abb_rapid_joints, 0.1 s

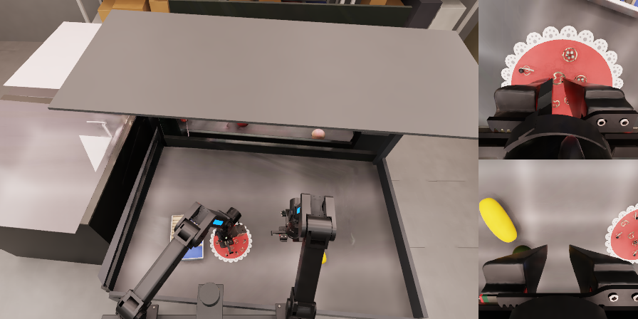R joints -8 125 54 -19 -1 -7, 298 -289 194, -2 0 -100, 1 100 0, 29. L joints -37 168 103 -23 0 34, 344 -15 35, -1 -2 -100, 94 34 -1, 17. Camera -93 -47 1344, 57 -2 -82, -1 -100 2
T_ROB_R: MoveAbsJ [-7.9,125.2,54.0,-19.3,-0.8,-6.6], vmax, fine, tool0;
T_ROB_R: g_MoveTo 29.3;
T_ROB_L: MoveAbsJ [-37.0,168.4,103.2,-23.3,-0.3,33.9], vmax, fine, tool0;
T_ROB_L: g_MoveTo 16.8;

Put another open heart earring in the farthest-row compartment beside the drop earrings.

T_ROB_R: g_MoveTo 30.5;
T_ROB_L: MoveAbsJ [-37.0,167.6,102.9,-23.3,-0.3,34.0], vmax, fine, tool0;
T_ROB_L: g_MoveTo 10.2;
